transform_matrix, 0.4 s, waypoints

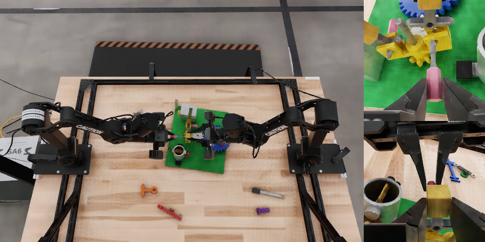R 67 -5 101, 12 94 -32, 96 -3 28, 18. L 77 71 68, 19 -75 -63, -94 3 -33, 11. Camera -306 25 1042, 42 0 -91, 0 -100 -1
right matrix: -0.257 0.959 0.123 0.067 0.341 -0.029 0.940 -0.005 0.904 0.283 -0.319 0.101; gripper: 0.018
left matrix: -0.267 -0.944 0.195 0.077 -0.662 0.033 -0.749 0.071 0.701 -0.329 -0.633 0.068; gripper: 0.011

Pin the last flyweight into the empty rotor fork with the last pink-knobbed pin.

right matrix: -0.255 0.959 0.123 0.067 0.336 -0.031 0.941 -0.005 0.906 0.282 -0.315 0.096; gripper: 0.002
left matrix: -0.265 -0.946 0.188 0.077 -0.660 0.036 -0.750 0.070 0.703 -0.323 -0.634 0.061; gripper: 0.000
